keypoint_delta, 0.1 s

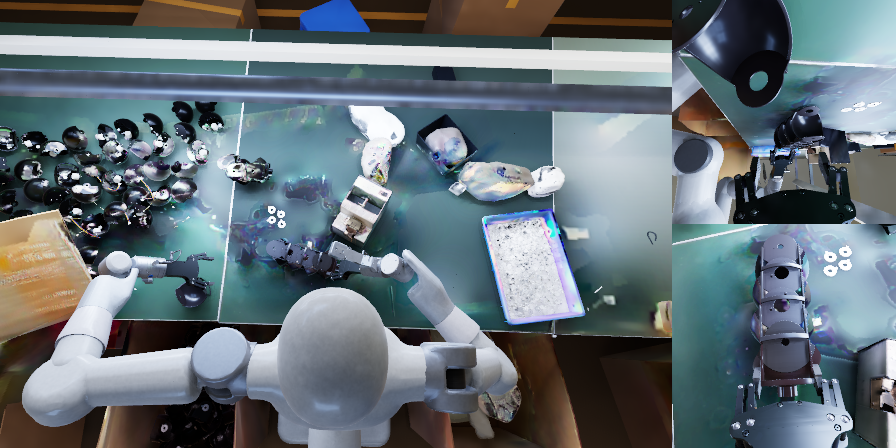R -3 1188 227, -69 70 18, 26 1 97, 59. L -387 1129 195, 73 68 6, -11 4 99, 70. Camera 1277, 0 96 29, 100 0 0

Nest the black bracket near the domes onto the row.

R500500500511501539490500461 L447508456480506523504507519
